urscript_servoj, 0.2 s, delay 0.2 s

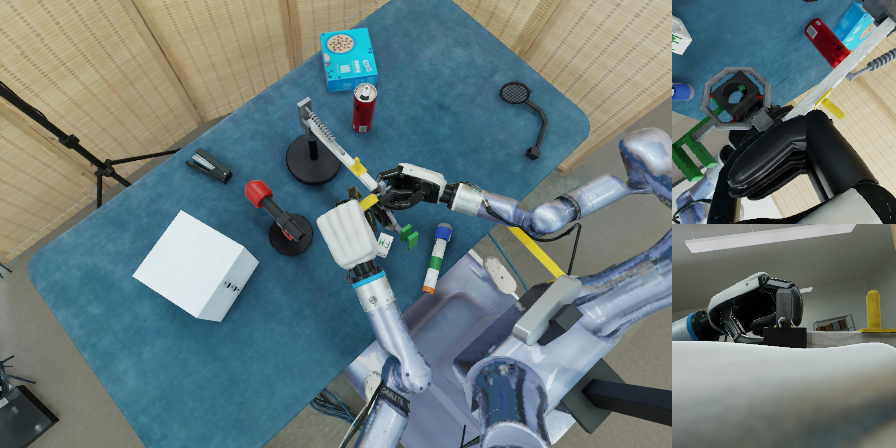R joints 24 -108 31 -106 -56 48 16, 385 17 215, 17 87 46, 97 -7 -21, 19, tips -21 96 109, -42 110 137, -31 76 72, -48 78 65, -63 79 55. L joints -15 -105 -33 -118 75 56 51, 395 60 248, 27 -82 -51, 84 -5 54, 28, tips 10 94 114, 31 117 139, 29 79 84, 44 75 72, 59 76 62. Camera 242 261 920, 22 -19 -96, -65 -76 0
servoj([0.4224, -1.8794, 0.5473, -1.8486, -0.9779, 0.8398, 0.2725]) # right
rq_move(210) # right
set_thumb([-0.021, 0.096, 0.109]) # right
set_index([-0.042, 0.110, 0.137]) # right
set_middle([-0.031, 0.076, 0.072]) # right
set_ring([-0.048, 0.078, 0.065]) # right
set_little([-0.063, 0.079, 0.055]) # right
servoj([-0.2604, -1.8251, -0.5744, -2.0596, 1.3071, 0.9744, 0.8920]) # left
rq_move(187) # left
set_thumb([0.010, 0.094, 0.114]) # left
set_index([0.031, 0.117, 0.139]) # left
set_middle([0.029, 0.079, 0.084]) # left
set_ring([0.044, 0.075, 0.072]) # left
set_little([0.059, 0.076, 0.062]) # left

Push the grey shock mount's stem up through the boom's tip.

servoj([0.4181, -1.8827, 0.5496, -1.8487, -0.9852, 0.8456, 0.2753]) # right
rq_move(135) # right
set_thumb([-0.021, 0.095, 0.109]) # right
set_index([-0.042, 0.112, 0.137]) # right
servoj([-0.2274, -1.7204, -0.5876, -2.0961, 1.3142, 0.9449, 0.8424]) # left
rq_move(168) # left
set_index([0.031, 0.116, 0.139]) # left
set_middle([0.028, 0.079, 0.084]) # left
